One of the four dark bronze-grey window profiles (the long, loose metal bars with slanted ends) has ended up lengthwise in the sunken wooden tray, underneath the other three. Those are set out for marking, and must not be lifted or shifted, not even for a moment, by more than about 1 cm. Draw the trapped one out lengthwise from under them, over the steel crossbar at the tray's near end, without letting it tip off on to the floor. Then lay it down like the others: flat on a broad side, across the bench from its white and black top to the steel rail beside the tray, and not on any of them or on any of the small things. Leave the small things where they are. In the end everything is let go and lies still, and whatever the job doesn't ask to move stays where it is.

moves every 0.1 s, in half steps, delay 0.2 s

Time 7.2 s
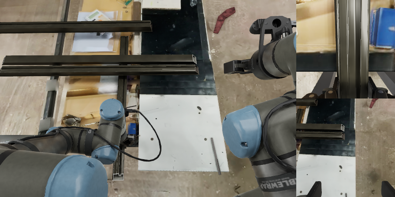C561 R566645353498588548600500504087 L469755334500600496600500501041

L500500500500500500519
L500500518500500500508
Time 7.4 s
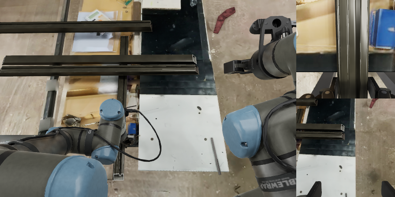C561 R566645353498588548600500504087 L469755334500600496600500501059

L499502536
L499504570
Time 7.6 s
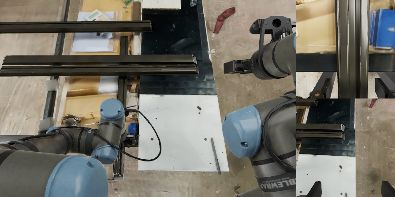C561 R566645353498588548600500504087 L469755335500600497600500501067

L499506591
L499506621
